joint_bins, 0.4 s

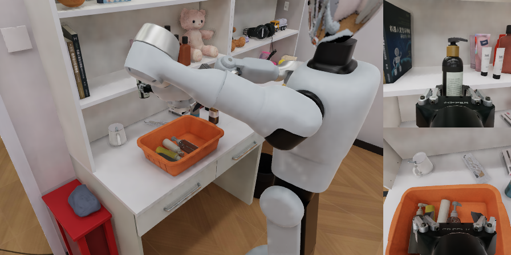R joints -6 48 -33 105 131 -30 69, 579 -103 214, 52 21 -82, 1 -97 -25, 84. L joints -53 -57 112 -108 -116 -29 -41, 686 74 391, 96 -24 -17, -24 -97 -1, 41. Camera -159 778 835, 54 -66 -53, -78 -63 0

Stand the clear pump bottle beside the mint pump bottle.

143 129 107 114 161 128 127 211 154 124 105 154 156 119 123 57
